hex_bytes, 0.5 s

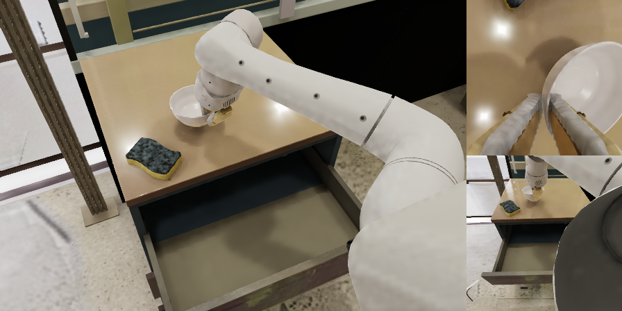R -59 613 666, -22 93 29, -56 -37 74, 4. Camera 939, 0 74 67, 100 0 0

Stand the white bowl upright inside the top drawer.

813818739800800800FFF
